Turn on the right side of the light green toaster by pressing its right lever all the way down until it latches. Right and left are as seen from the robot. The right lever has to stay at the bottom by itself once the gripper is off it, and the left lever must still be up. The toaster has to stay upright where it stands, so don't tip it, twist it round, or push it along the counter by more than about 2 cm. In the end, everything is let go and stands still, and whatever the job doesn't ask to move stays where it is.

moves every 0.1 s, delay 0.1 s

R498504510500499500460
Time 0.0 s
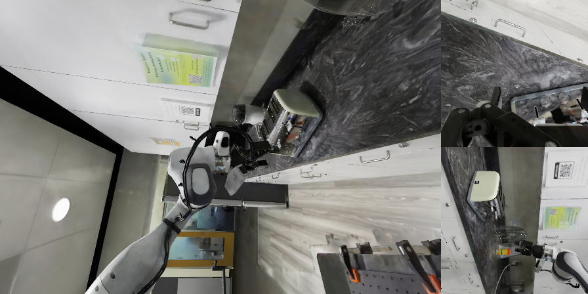C508 R383566324496598518400497496088e374466199

R496508520500497500460
R493514533500495499460
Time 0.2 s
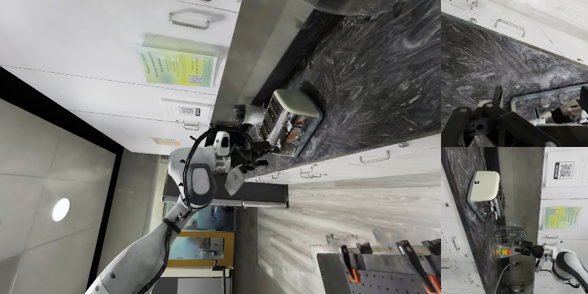C508 R383567325496598518400497496075e374466201

R491517545500494499460
R491517548500493499460
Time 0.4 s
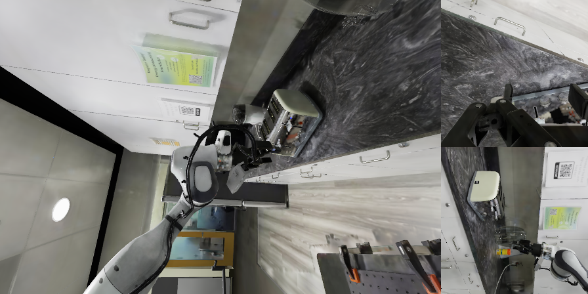C508 R382569329497598518400498494056e374466205

R491518552500493500460
R491518554500493500460
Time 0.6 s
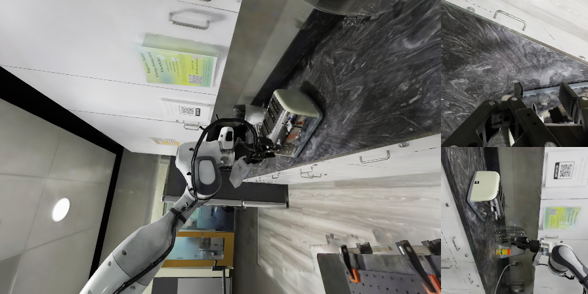C508 R381572335497598517400499491037e374466212

R491516551500493500463
R490517552500493500473
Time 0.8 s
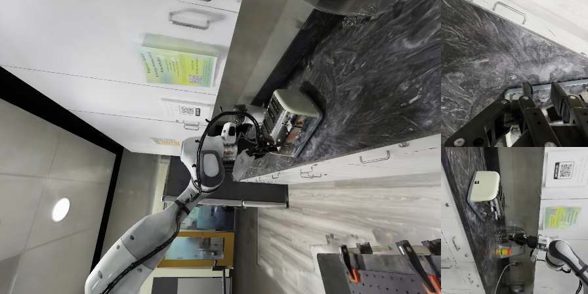C508 R380574341497599517401499488018e373467219

R490517554500493500483
R490516551500493500492
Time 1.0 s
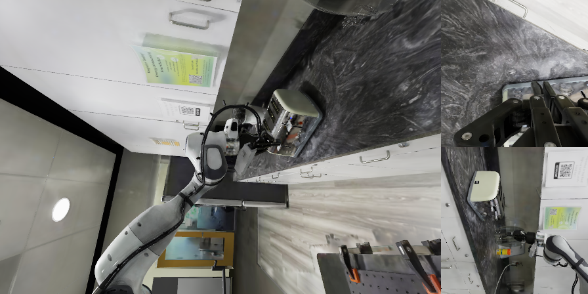C508 R378577346497599516401500485000e373469225

R491516550500493500500
R491515547501493501500
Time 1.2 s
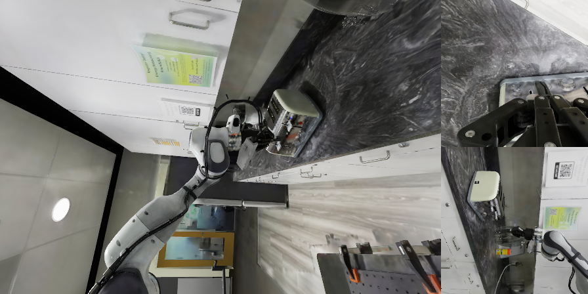C508 R377579352498599516402500483000e372471232

R492513542501494501500
R493509535501495501500
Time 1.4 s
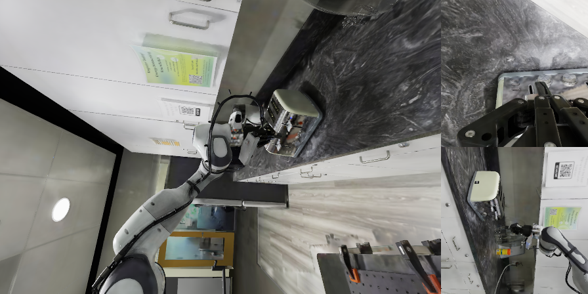C508 R375582358497599516402501480000e371473238

R494507530501496501500
R494504526501496501500
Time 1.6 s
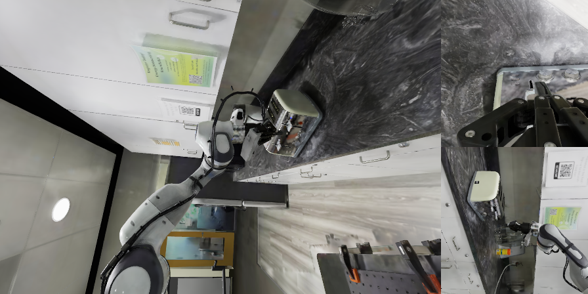C508 R375583361497599516402501479000e371475240

R494503523501496501500
R495503520500497501500
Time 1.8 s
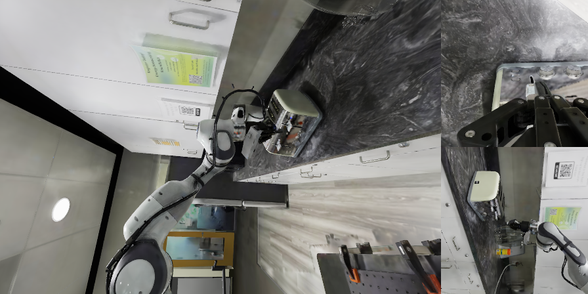C508 R375584364498599516403501477000e371476243

R495503518500497501500
R495502515500497502500
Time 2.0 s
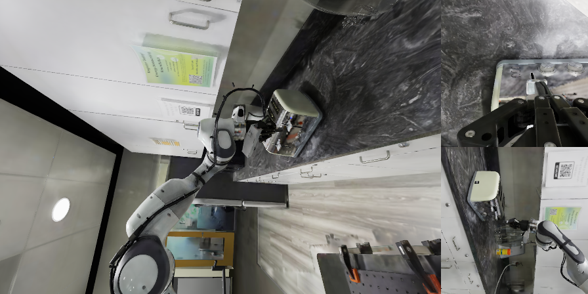C508 R374585366498599516403502477000e371477244

R495502514500497502500
R495501514500497502500
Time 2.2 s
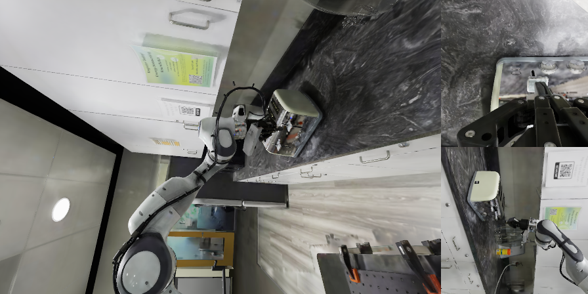C508 R374585367498599516403502476000e370478245

R495501512
R496500510
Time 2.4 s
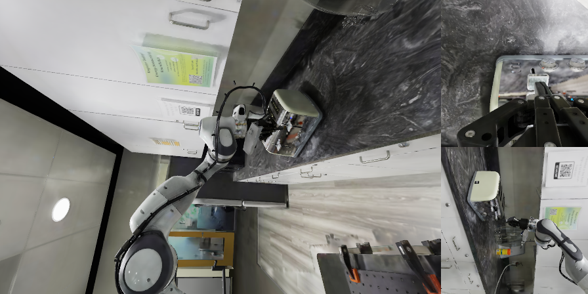C508 R374586368497599517403502476000e370478246

R496500507
R497499506
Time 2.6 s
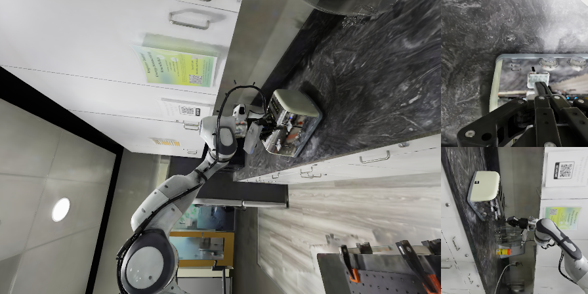C508 R374586369497599517403502476000e370478247

R497498505
R496498505
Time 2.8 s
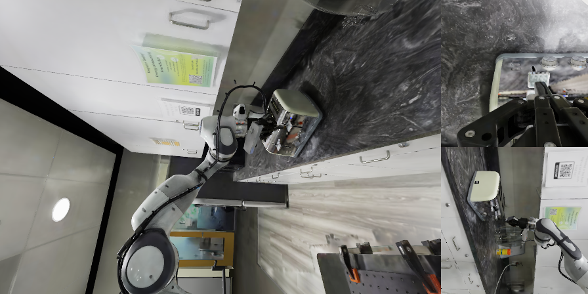C508 R373586369497599517403501475000e370479247

R497498504
R498499502
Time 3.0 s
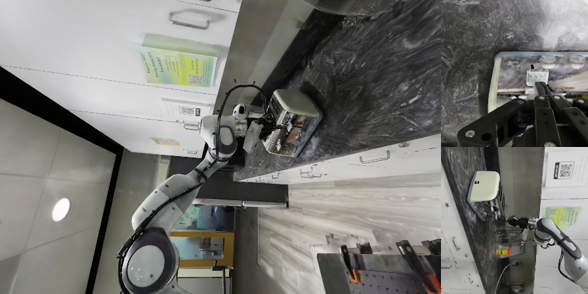C508 R373586370496599517403500474000e370479248

hold
hold
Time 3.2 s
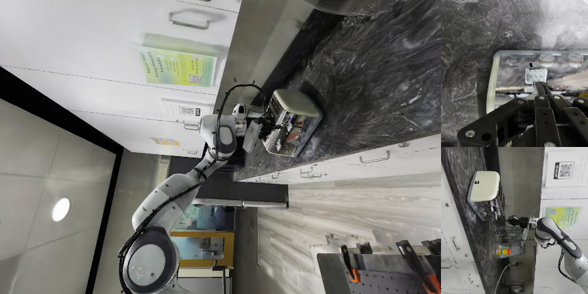C508 R372586370496599516403500474000e370479248

hold
hold
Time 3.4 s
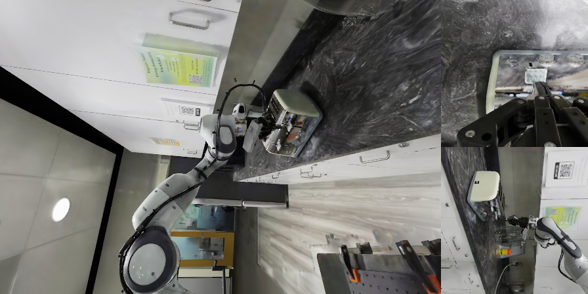C508 R372586370496599516403500474000e370479248

hold
R500509499
R499518498
R499525498
R499529499
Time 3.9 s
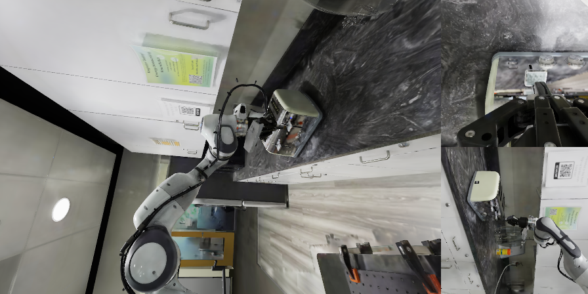C508 R372589370495599515403499474000e370480249

R500529499
R501527498
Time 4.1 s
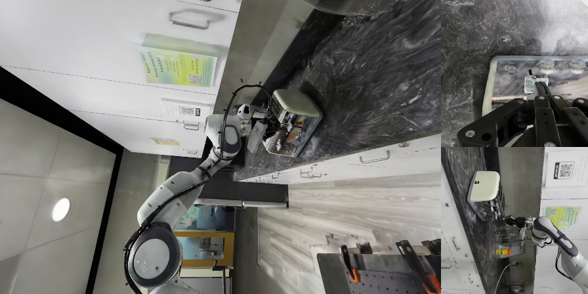C508 R372593370495599514403499474000e370481251

R502526497
R502525496
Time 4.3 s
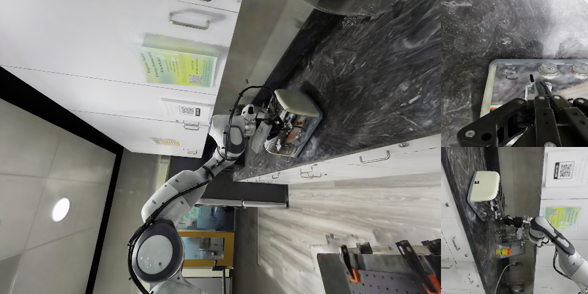C508 R372596370495599514403499474000e370482252

R502528496
R502533495
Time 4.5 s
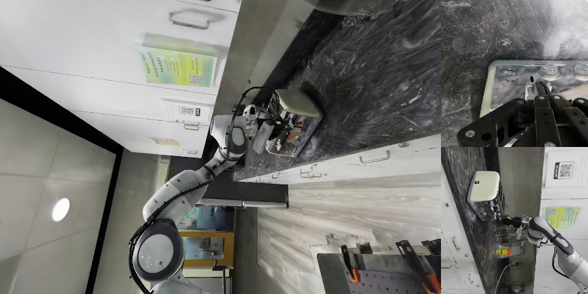C508 R372598369495599515403499474000e370483253

R502535495
R502536494
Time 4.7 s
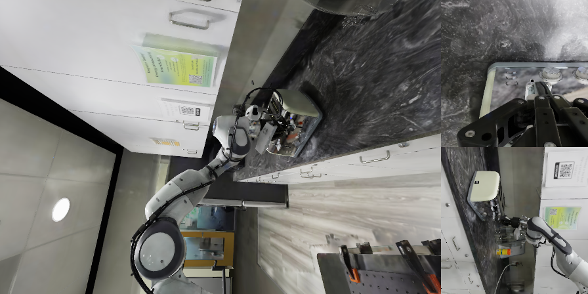C508 R372602369495599515403499474000e370484254

R502533494
R502530494
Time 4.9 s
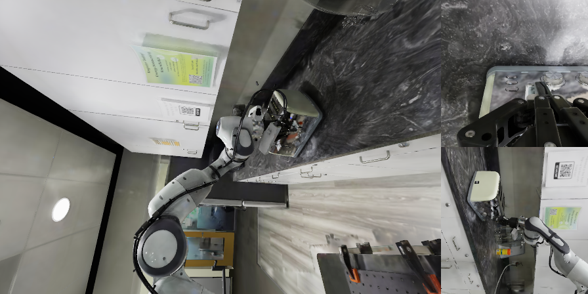C508 R372604369495599515403499474000e370484255

R502529495
R502530495
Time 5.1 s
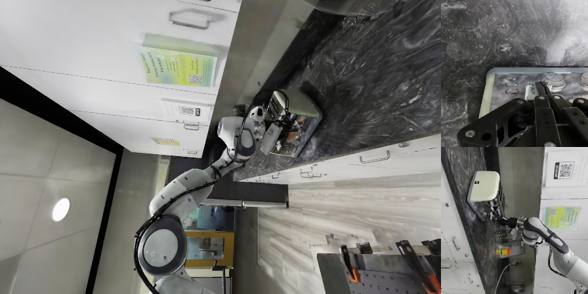C508 R372605369495599516403499474000e370484255

R502530495
R502529495
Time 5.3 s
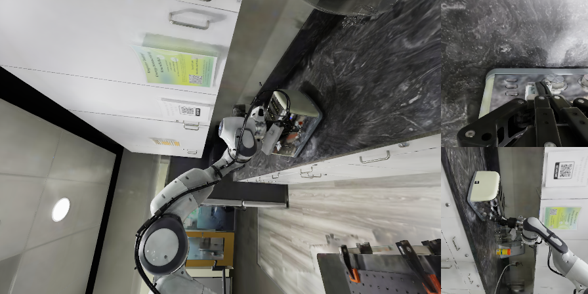C508 R372606369495599516403499474000e370485256

R502529495
R502528495
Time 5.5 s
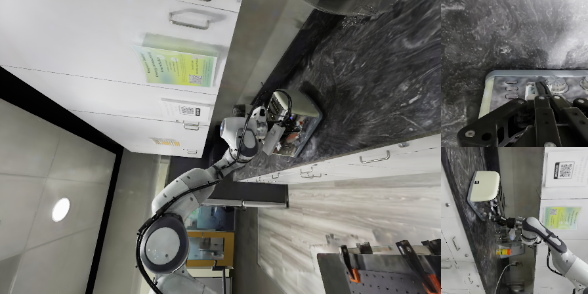C508 R372608369495599515403499474000e370485256

R502527495
R502527494
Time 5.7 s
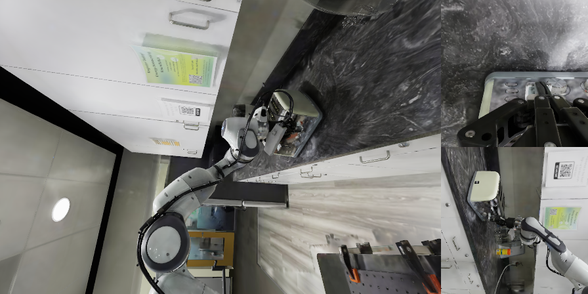C508 R372609369495599515403499474000e370486257

R502527494
R500500500500500500500
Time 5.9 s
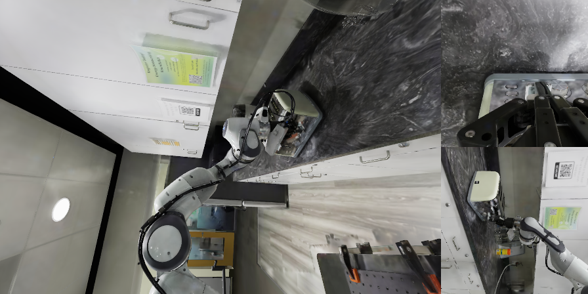C508 R372609369495599515403499474000e370486257

hold
R500499499
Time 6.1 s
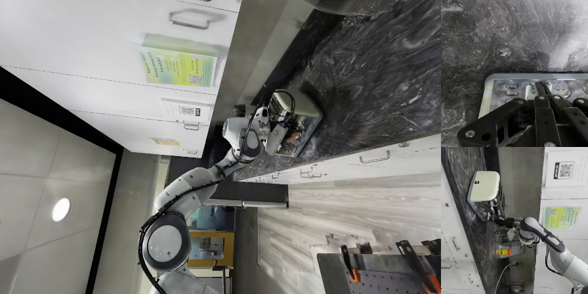C508 R372609369495599515403499474000e370486257

hold
hold
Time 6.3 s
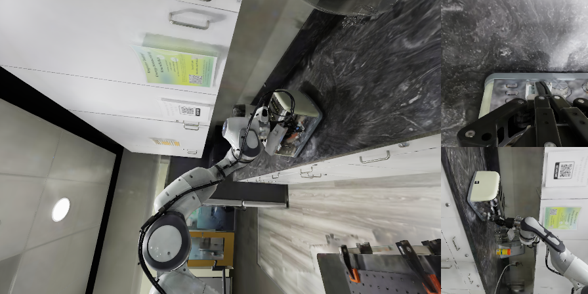C508 R372609369495599515403499474000e370486257

R501489497
R502479495501500498500
R502462490501500498540
R503449485500500498540
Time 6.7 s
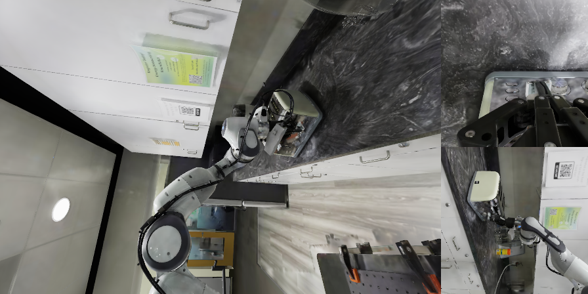C508 R372606369494599516403499474003e370485256

R505443478500500498540
R507443474500501498540
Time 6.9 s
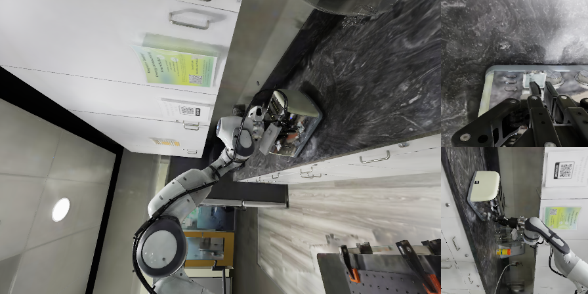C508 R372598369493598516404498474021e371482252

R509453471500501497540
R510464470499501497540
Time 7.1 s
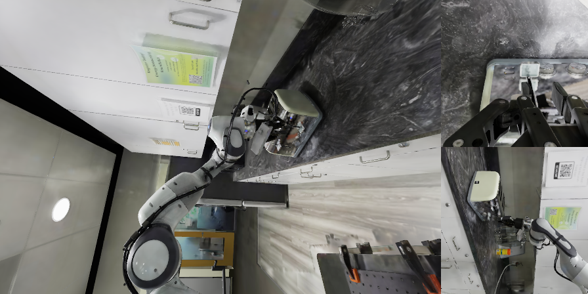C508 R372590367493598517404497474039e371479248

R509476473499501496540
R508485477499501496540
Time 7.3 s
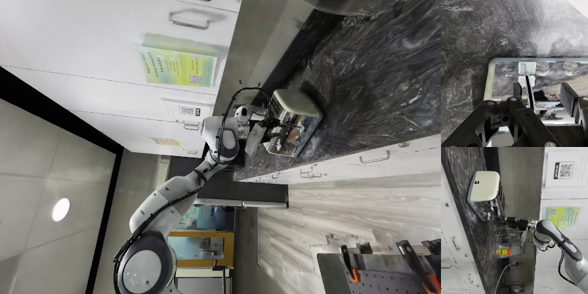C508 R373585365493598516404497473057e371477244

R507492482499501496530
R507497485499501497522
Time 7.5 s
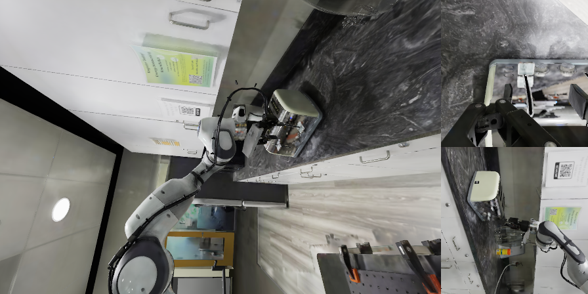C508 R373584363493598516404497473080e371476242

R507498487500502497513
R507499488500502497500
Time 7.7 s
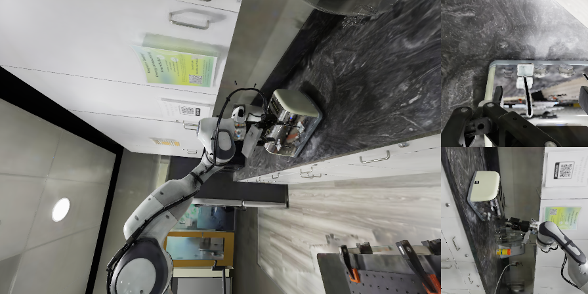C508 R373584363493598516404497473088e371476242

R507498489500502497500
R506498489500502497500
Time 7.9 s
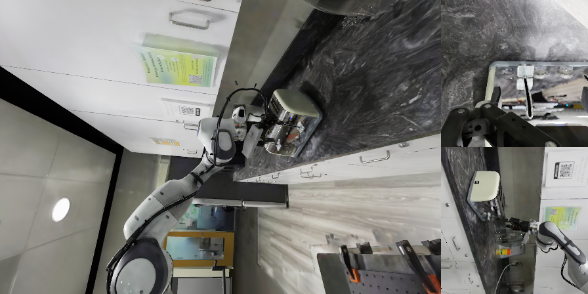C508 R373584362493599515404497473088e371475242

R505497491500502497500
R502497494
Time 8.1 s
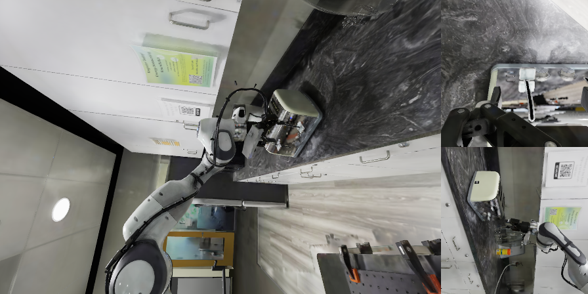C508 R375584361495599515403499474088e371475241

R500498497
hold
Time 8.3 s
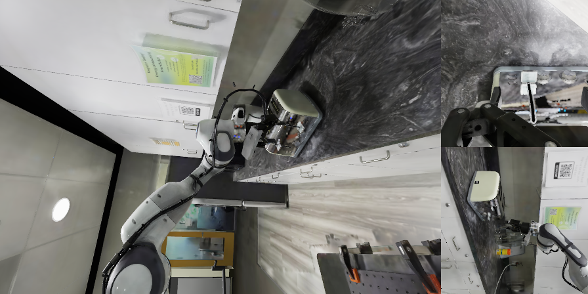C508 R375583359496599515403500475088e371474240

R499502502
R500502503
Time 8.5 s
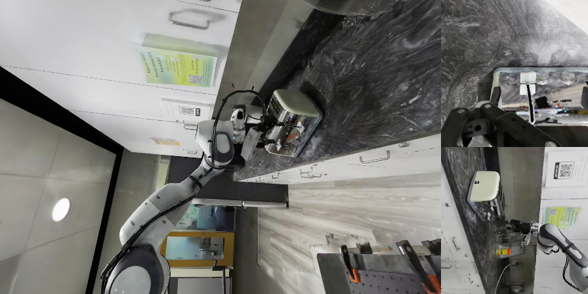C508 R374583359496599515403500475088e371474239

R501502503
R501501503
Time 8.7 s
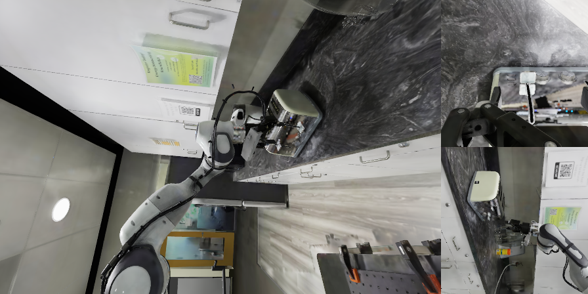C508 R374583359496599516403500475088e371474239

R501501503
R500501503
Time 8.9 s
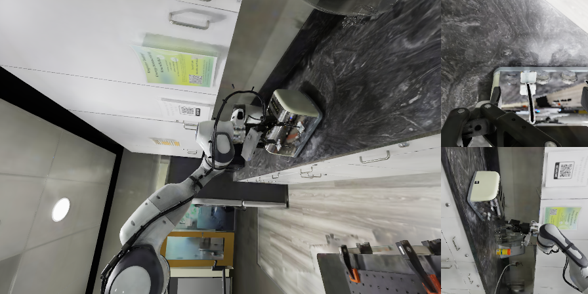C508 R375583359496599516403500475088e371474239

R500502503
R500502503
R500502503
R500501502
R500500502
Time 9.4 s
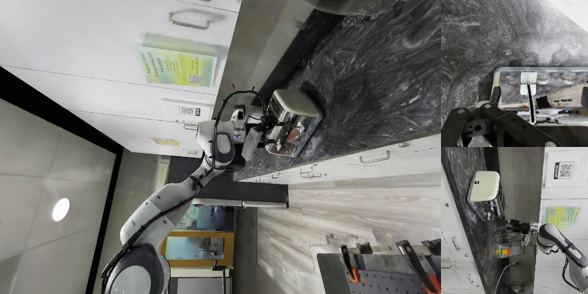C508 R375584359496599516403500475088e371474239

R500499502
R500499502
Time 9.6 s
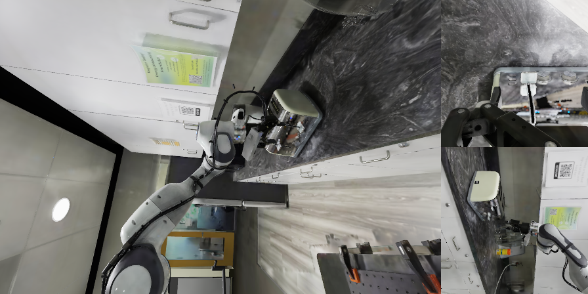C508 R375584360496599516403500475088e371474239

R500499502
hold
hold
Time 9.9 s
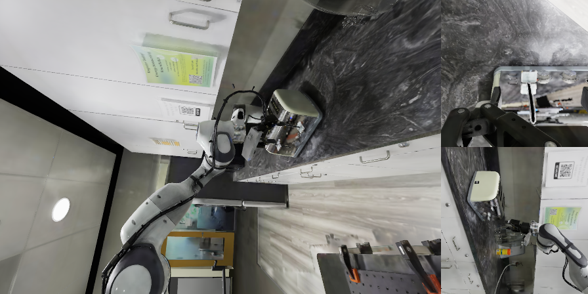C508 R375583360496599516403500475088e371474240

hold
hold
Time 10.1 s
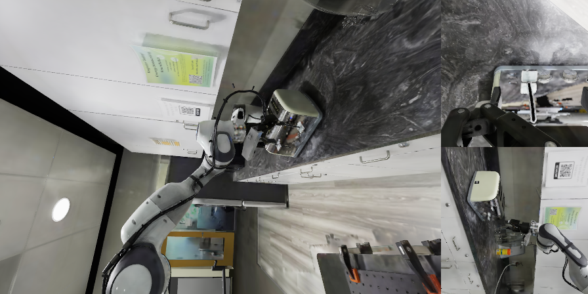C508 R375584360496599516403500475088e371474240

hold
hold
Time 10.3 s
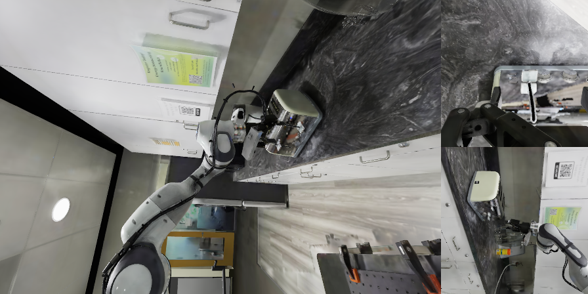C508 R375584360496599516403500475088e371474240

hold
hold
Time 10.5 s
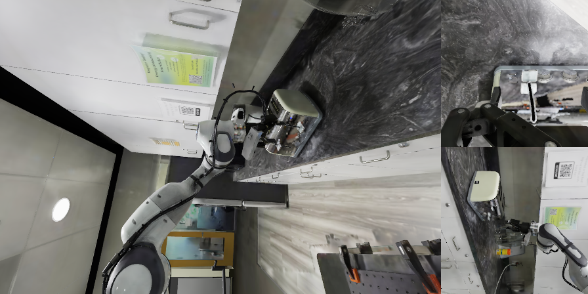C508 R375584360496599516403500475088e371474240

hold
hold
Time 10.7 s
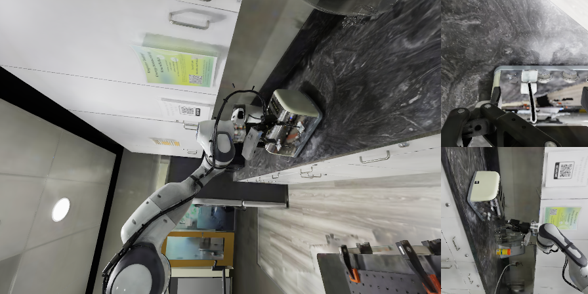C508 R375584360496599516403500475088e371474240

hold
hold
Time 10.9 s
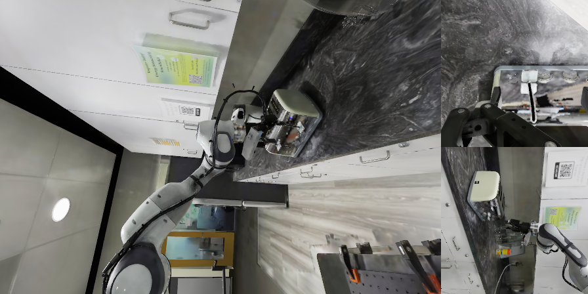C508 R375584360496599516403500475088e371474240

hold
hold
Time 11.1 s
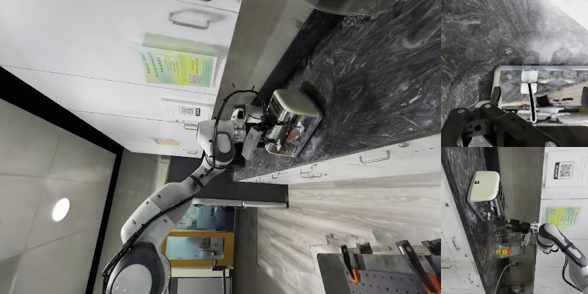C508 R375584360496599516403500475088e371474240

done
